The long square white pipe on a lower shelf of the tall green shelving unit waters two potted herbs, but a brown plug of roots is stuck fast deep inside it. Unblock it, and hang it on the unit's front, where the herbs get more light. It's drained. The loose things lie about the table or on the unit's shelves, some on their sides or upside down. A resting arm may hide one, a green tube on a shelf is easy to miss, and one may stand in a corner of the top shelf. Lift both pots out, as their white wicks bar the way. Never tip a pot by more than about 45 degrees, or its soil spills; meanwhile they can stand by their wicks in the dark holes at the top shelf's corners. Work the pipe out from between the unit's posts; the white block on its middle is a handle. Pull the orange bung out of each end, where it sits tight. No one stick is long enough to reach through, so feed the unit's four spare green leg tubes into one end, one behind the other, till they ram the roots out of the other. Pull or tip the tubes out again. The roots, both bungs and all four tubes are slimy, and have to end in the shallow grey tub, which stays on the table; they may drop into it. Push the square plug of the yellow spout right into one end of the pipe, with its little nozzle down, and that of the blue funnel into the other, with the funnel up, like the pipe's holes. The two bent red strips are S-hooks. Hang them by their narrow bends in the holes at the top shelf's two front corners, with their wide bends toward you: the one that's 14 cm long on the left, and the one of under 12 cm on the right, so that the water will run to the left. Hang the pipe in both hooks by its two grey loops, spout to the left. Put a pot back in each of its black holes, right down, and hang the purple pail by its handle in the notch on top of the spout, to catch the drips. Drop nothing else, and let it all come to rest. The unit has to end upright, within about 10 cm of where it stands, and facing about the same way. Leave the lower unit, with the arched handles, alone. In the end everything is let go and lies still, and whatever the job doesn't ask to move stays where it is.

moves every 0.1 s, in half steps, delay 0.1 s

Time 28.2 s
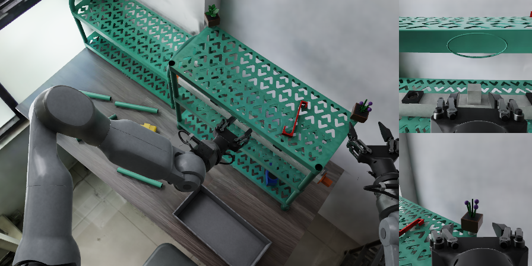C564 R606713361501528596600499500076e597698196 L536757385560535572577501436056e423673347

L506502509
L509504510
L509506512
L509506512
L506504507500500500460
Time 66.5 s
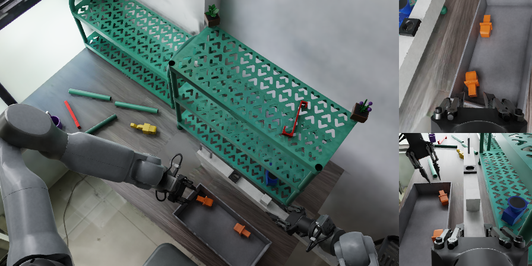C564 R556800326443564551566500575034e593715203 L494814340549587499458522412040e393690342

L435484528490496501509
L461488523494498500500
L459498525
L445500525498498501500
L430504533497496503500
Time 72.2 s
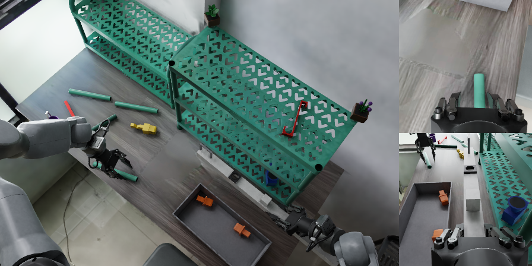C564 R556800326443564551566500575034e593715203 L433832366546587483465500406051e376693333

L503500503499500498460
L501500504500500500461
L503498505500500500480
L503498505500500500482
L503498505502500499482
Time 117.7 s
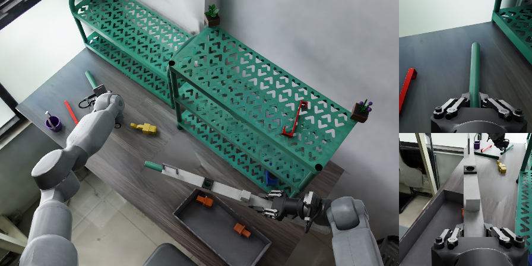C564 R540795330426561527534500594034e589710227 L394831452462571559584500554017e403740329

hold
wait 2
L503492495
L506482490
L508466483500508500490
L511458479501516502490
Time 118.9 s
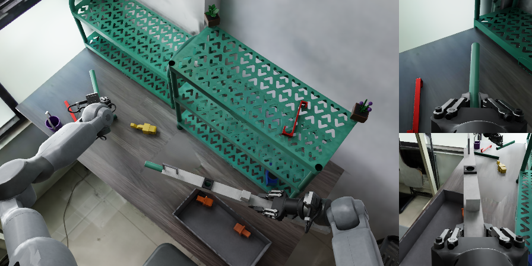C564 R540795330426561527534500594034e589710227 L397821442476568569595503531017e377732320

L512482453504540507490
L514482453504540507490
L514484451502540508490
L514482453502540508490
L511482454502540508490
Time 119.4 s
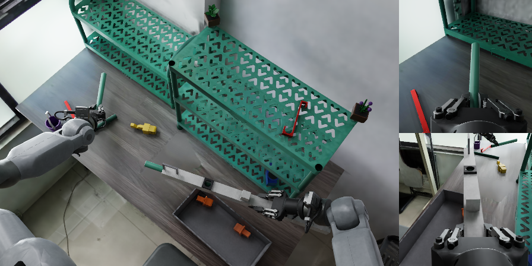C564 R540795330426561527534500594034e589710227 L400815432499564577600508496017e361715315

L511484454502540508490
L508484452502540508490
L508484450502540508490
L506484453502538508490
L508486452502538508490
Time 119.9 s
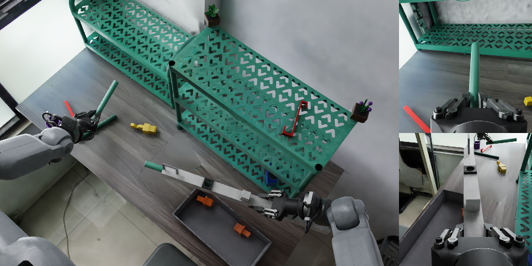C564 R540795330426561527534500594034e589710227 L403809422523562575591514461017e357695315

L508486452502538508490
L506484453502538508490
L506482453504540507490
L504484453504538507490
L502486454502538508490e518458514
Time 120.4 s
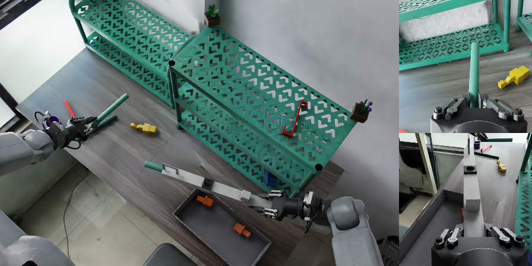C564 R540795330426561527534500594034e589710227 L406804410545561565570521432017e358682316

L503482458502538508490e518462514
L504480460504538507490
L504480460504538507490
L501484456502538508490
L504480460504538507490
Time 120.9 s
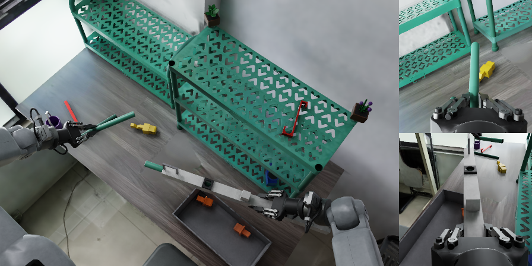C564 R540795330426561527534500594034e589710227 L409799398562562547540527412017e361674318

L502480460504536507490
L504480460504536507490
L503482458504538507490e491492488
Re501490504 L503482458502538508490e485496483
Re501490504 L507476465503536505490
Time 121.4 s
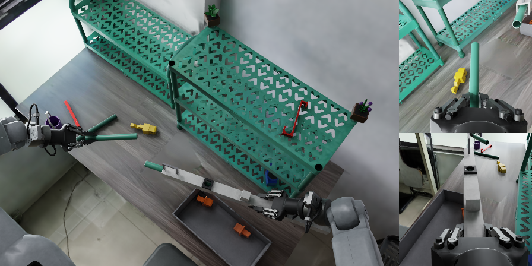C564 R540795330426561527534500594034e589710227 L411795386572565525505531405017e362671317

L508474467505536505490
L509478471505532505490
L510484483504520501490
L513488486502512499490
L515492486501510502490
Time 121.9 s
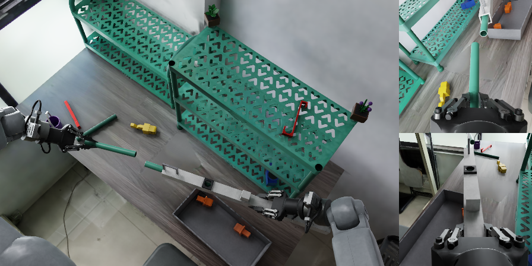C564 R540795330426561527534500594034e589709228 L413790378573568508479534408017e358672312

L515494486501510502490
L514492490502508499490
L511492493
L510496491500504500490
L511498493e491506488
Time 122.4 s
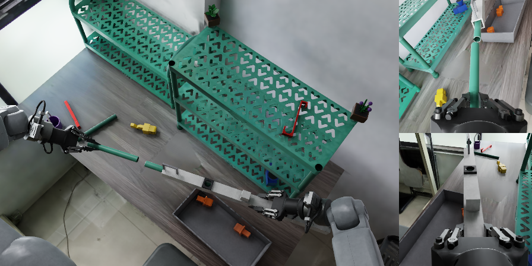C564 R540795330426561527534500594034e589709228 L415789376573568504473534410017e357672311

L515496494e488508487
L511498495
L505498495
hold
hold
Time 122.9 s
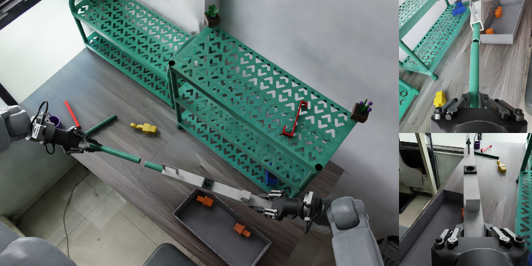C564 R540795330426561527534500594034e589709228 L417789375573568503472534410017e355673310

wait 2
L506502498
L512504497501502502490
L531504492
L549502489502502501490
L561500480
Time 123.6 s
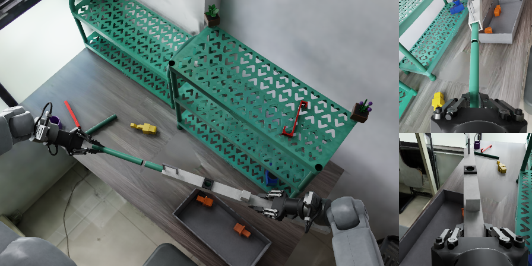C564 R540795330426561527534500594034e589709228 L420790374572570503471534411017e355673310

L563496479
L556494479
L549492483
L542494487
L536494488e495510495
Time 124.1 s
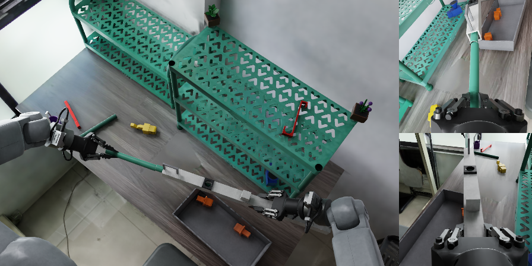C564 R540795330426561527534500594034e589709228 L432791369571571503470534411017e355673310

L530496490
L526498489
L520498491
L521496492
L521496494
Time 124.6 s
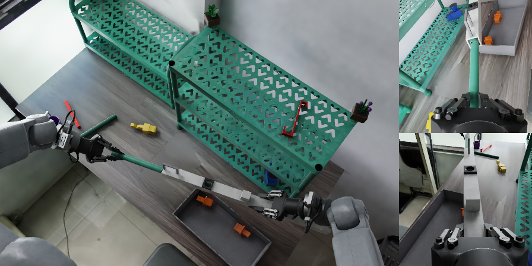C564 R540795330426561527534500594034e589709228 L436791367571570503470534411017e354674309

L524496496
L522496496
L516496498
L510496497
L510496497
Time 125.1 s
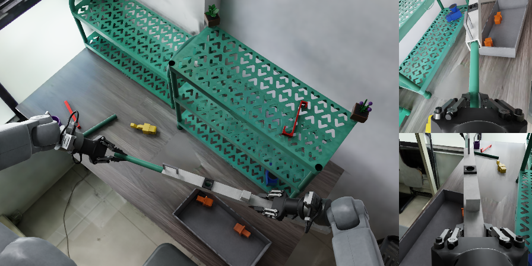C564 R540795330426561527534500594034e589709228 L439791367571570503470534411017e354675309

L510496497
L508496498
L508496498
L508496498
L508496498
L508496498
L506496500
L504498501
L504498501
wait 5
L511500495
L523500492
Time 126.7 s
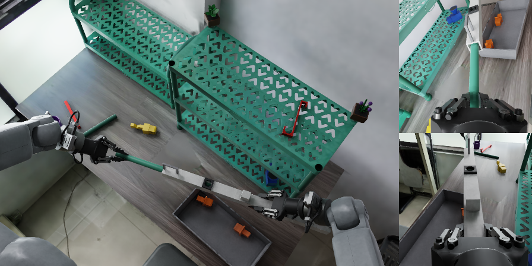C564 R540795330426561527534500594034e589709228 L440790367572570503470534411017e354675309

L543500484
L558502478
L566500474
L560500476
L543498482
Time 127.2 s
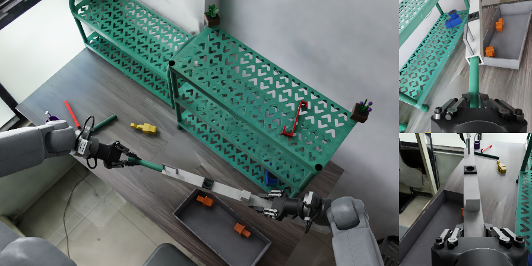C564 R540795330426561527534500594034e589709228 L452791362571570503470534411017e355678310

L536498486
L530500490
L530500490
L523500492
L517500493
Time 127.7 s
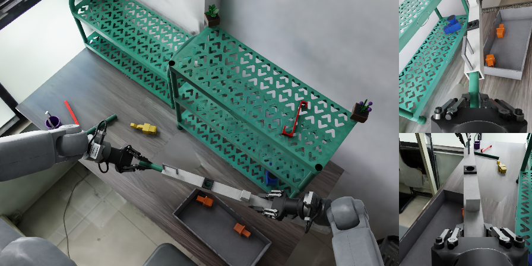C564 R540795330426561527534500594034e589709228 L461791359572570502470534411017e355682312

L511500495
L511500495
L512500497
L514500496
L514500496
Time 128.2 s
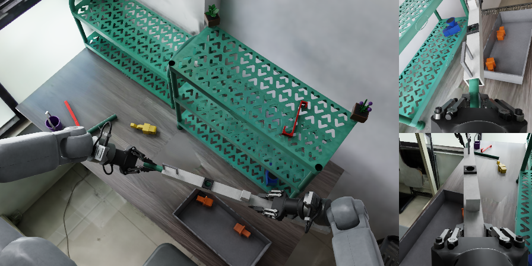C564 R540795330426561527534500594034e589709228 L464791358572570502470534411017e355684312

L508500498
hold
hold
hold
L499502502500500500524
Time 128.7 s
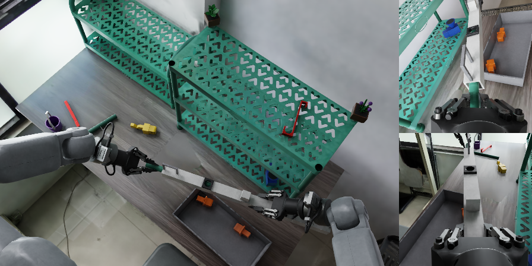C564 R540795330426561527534500594034e589709228 L466790357572570502470534411017e355685312

L498502501500500500524
L498502501501498502519
L495502503501498502505
L495502503
L493502504
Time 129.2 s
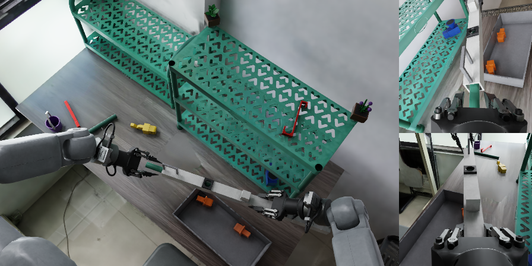C564 R540795330426561527534500594034e589709228 L466790357572569502470534411039e355685312

L493502504
L493502504
L493502504
L490496503
L487488499
L473474499499498502500
L458466499497496503500
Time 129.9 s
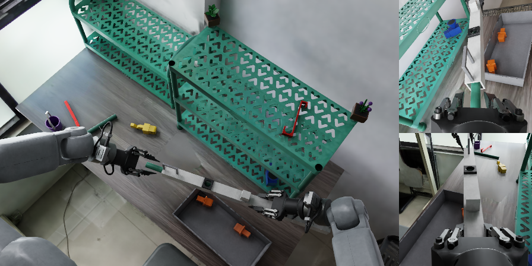C564 R540795330426561527534500594034e589709228 L464788357572570503471534411039e355682311

L444482515495488505512
L436502525492482508512
L448508524494484508508
L450520530494484510500
L445530535490480511500
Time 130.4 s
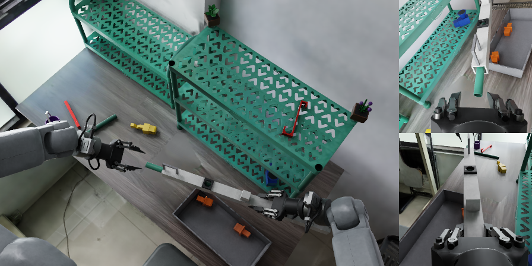C564 R540795330426561527534500594034e589709228 L452785363568573508480529406051e354673308

L438536541489478511500
L459526525494486508500
L459524525494486508500
L451530534490480509500
L441534543490478511500
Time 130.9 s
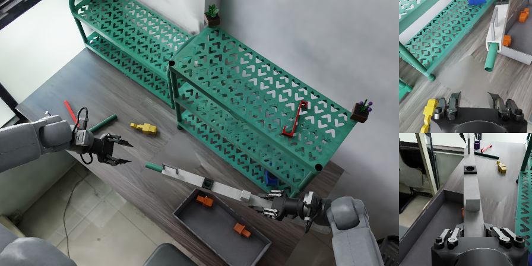C564 R540795330426561527534500594034e589709228 L441791371561578513494521402051e354674308

L462524527494486508500
L462522527494486508500
L453528533492482508500e507510513
L441532543490478509500
L460522527494486508500
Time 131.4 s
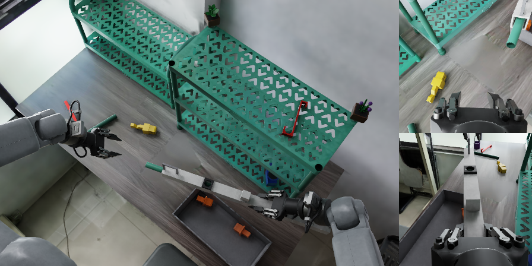C564 R540795330426561527534500594034e589709228 L429797380553583516509514401051e355677310

L460522529496486507500
L451528536492482508500
L441532543490478511500
L461520531495484505500
L462520529493486506500
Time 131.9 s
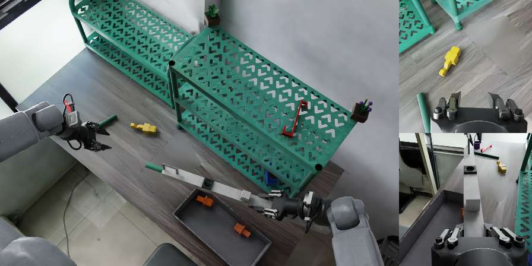C564 R540795330426561527534500594034e589709228 L418803388544588518523509403051e355683312

L451528534490480509500
L443528544492478510500
L463516531495486505500
L463518533495486505500
L452524538492480508500
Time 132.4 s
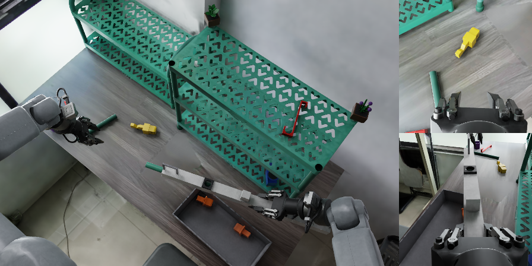C564 R540795330426561527534500594034e589709228 L408809396536592518536504407051e357690314

L445528543492476510500
L461516533495484505500
L468514527495488503500
L464516528496486507500
L468516527495486505500
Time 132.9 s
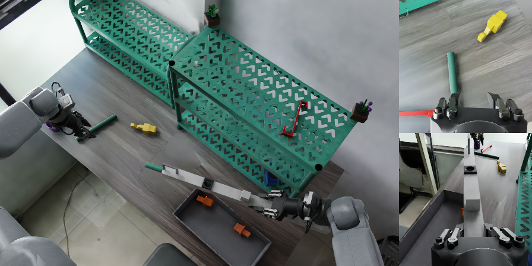C564 R540795330426561527534500594034e589709228 L397815404527595517550501413051e359700317

L475512521497490503500
L476510519497490503500
L482506511497494503500
L486504510499494502500
L486506510499494502500
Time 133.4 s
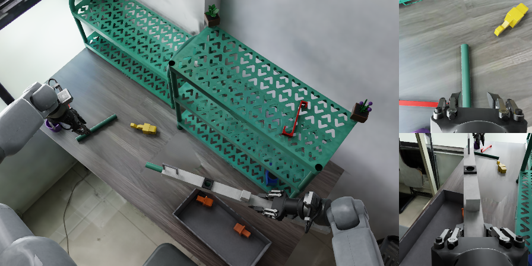C564 R540795330426561527534500594034e589709228 L392817408523596516556500417051e362707319

L488508509
L487506507499496502500
L486506508497494503500
L491506504
L494506502
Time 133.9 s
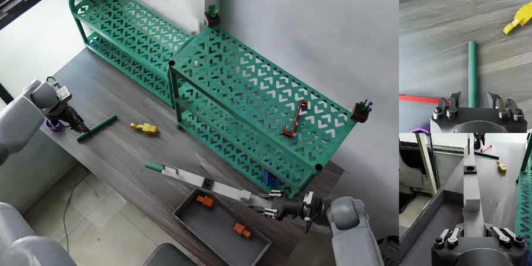C564 R540795330426561527534500594034e589709228 L390819410521597515559500419051e364709320

L495504497
L497504497
L497502497
L497502497
L497504497
L497504497
L497502497
L499502496
L499502496
L497504497
L497504497
L497502497
L497502497
L497502497
L497502497
L497502497
L497502497
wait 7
L503516503
L505530505
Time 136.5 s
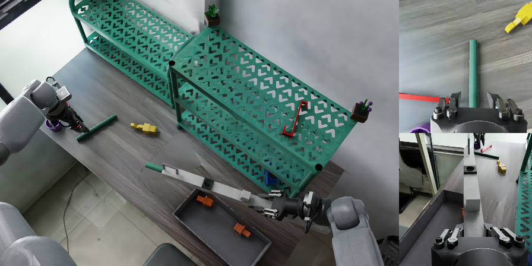C564 R540795330426561527534500594034e589709228 L389819410520597515560500420051e364710320

L510538508
L507532511
L506526509
L504520507
L504518507
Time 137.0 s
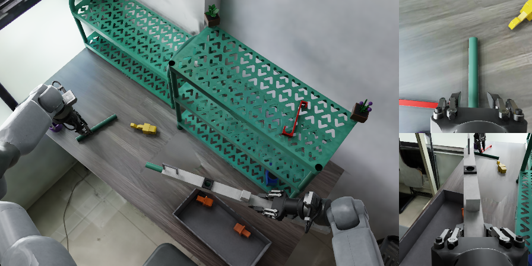C564 R540795330426561527534500594034e589709228 L391828411520597515559500420051e368716322

L502510506
L502510506
L502510508
L507514504
L505514505
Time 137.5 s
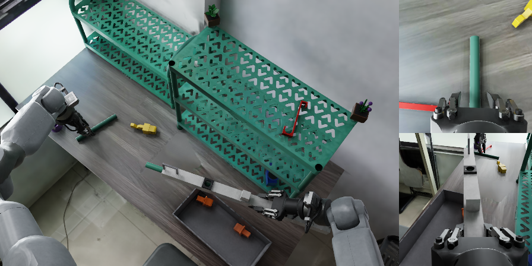C564 R540795330426561527534500594034e589709228 L391831412520597515560500420051e371719323

L503508503502500499460
L501502502502500499460
L501498502500500500460
L503498503500500500479
L503498503500500500483
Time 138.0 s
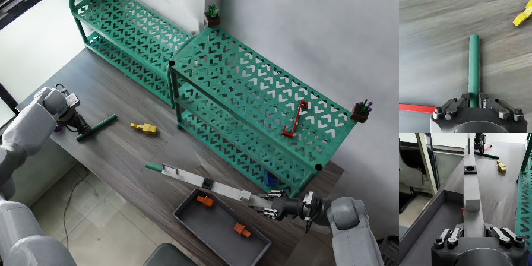C564 R540795330426561527534500594034e589709228 L391833412520597515560500420018e371720323

L502500501500500500483
L502498501500500500483
hold
L503500503
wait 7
R488500501502500501490 L499484498
R478502504502502501490 L497470497
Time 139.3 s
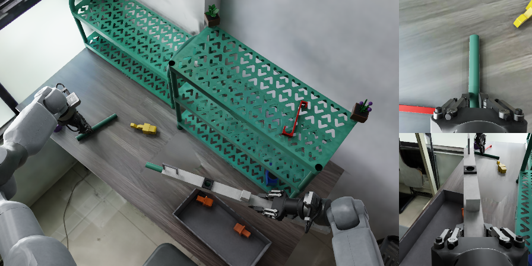C564 R540795331426561527534500594034e589709227 L392832413520597515560500420018e371719323

R457504503501506504490 L492452500504510501490
R446506506501508504490 L492444500506520500490
R436504502501506504490 L488444503509528504490
R435502505501506504490 L486450504510534506490
R437502504502508506490 L490454503510538506490
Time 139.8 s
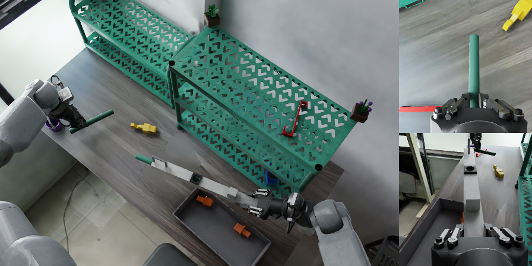C564 R528796333426559533540499592034e589711226 L389819413521596517546506411018e365711321

R437504504502508506490e497526488 L489452507510538506490
R437506504502508506490 L487450507510536506490
R436504507503508505490 L487450507512536505490
R435504505501506504490 L487450507512536505490
R433502503501506504490 L489450507510536506490
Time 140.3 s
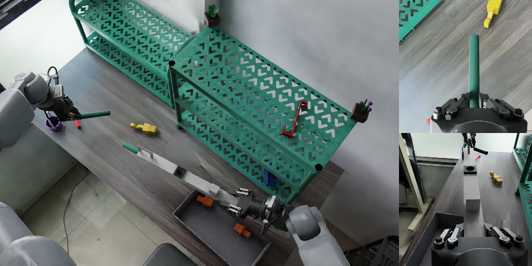C564 R515798336427556540547498588034e588715225 L386808415522596519515516402018e362703319

R429500506503506505490 L489450507510536506490
R427502505502506506490 L490450509511536503490
R429504504502506506490 L488448509511536503490
R427500507502506506490e484538502 L488448509512536505490
R429502506502506506490e482540503 L489446511512536505490
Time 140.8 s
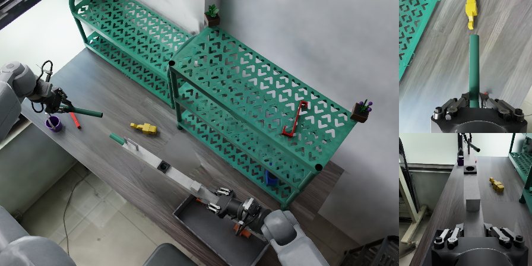C564 R498799339429553546554499584034e586721226 L383795417524595520477526406018e359697317

R427500507503506505490 L490448511512536505490
R452500500 L494466510507520502490
R456498499501502504490 L494470508506516500490
R462500506503504503490 L493470506507522502490
R454500500501502504490 L490466509509520504490
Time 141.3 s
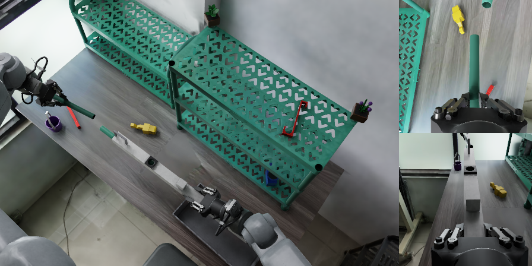C564 R487800341431551551559499581034e582727228 L381786418526594520453531417018e357694315

R467498499 L496476507506512500490
R475496500501502502490 L502480501504512501490
R478496504 L504480499504514501490
R475496500 L506478500506514500490
R481496499502500501490 L504484501504510501490
